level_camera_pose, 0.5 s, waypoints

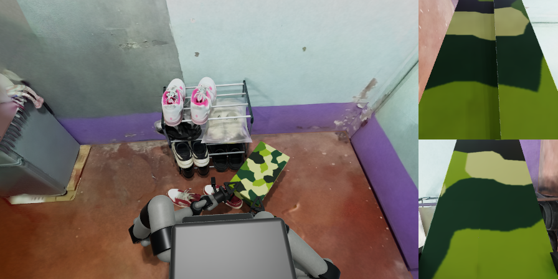R 217 1163 367, 22 4 98, -1 100 -4, 81. L 116 1165 446, 85 4 52, 2 -100 5, 81. Camera 1448, -2 84 54, 100 2 0
R554791342522504598499600496081 L529791362585504552502400505081

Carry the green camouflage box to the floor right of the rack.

R589790372519510598494599491041 L563791390584512553507401510040
